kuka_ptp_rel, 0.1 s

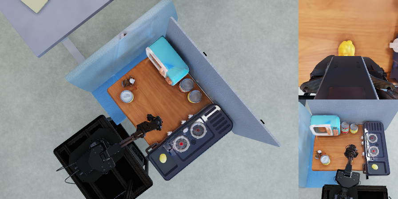R joints -13 12 26 1 49 -13, 297 -70 48, 5 -1 -100, -4 -100 1, 49. Camera 322 -1 1112, 3 3 -100, 75 -66 0

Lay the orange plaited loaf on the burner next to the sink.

PTP_REL {A1 -0.04, A2 1.12, A3 -0.04, A4 0.14, A5 -0.63, A6 0.18}
